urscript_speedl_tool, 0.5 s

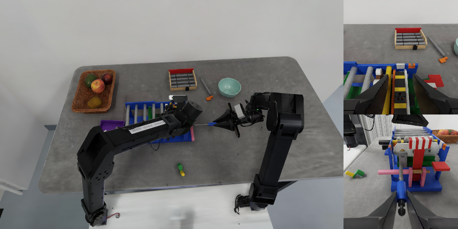R 189 767 476, -96 29 -8, -7 2 100, 14. L 16 689 516, -6 50 87, 100 1 6, 35. Camera 865, -1 82 57, 100 1 0

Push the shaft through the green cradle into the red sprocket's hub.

speedl(in_tool([0.000, 0.002, 0.000, -0.01, -0.01, 0.00]), a=5) # right
rq_move(255) # right
speedl(in_tool([0.000, 0.000, 0.000, 0.00, 0.00, 0.00]), a=5) # left
rq_move(155) # left
